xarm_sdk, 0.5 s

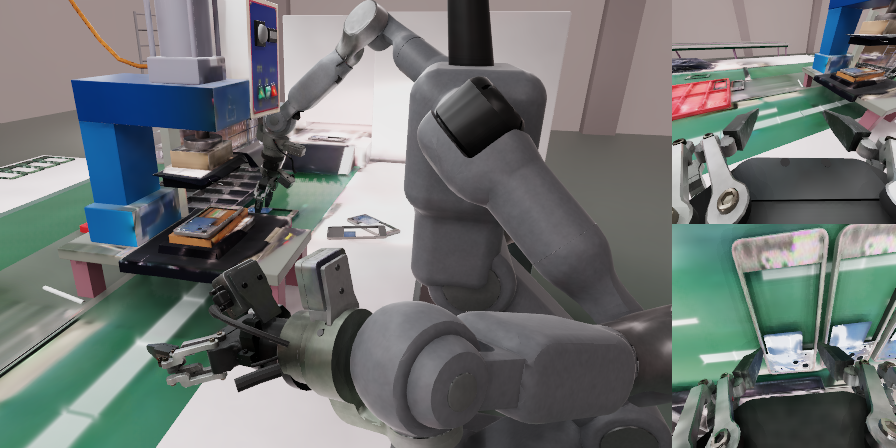R 563 -421 9, 23 1 -97, -1 100 1, 76. L 300 464 203, 90 -35 -27, -37 -93 -2, 88. Camera 34 862 511, 21 -91 -37, -97 -23 1
right.set_servo_cartesian([562.6, -420.5, 9.0, 179.6, 13.6, -179.6])
right.set_gripper_position(736)
left.set_servo_cartesian([299.6, 463.9, 203.1, -176.7, -74.5, -25.0])
left.set_gripper_position(850)

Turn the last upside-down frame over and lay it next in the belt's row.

right.set_servo_cartesian([564.4, -422.5, 9.6, 179.9, 13.6, -179.5])
right.set_gripper_position(850)
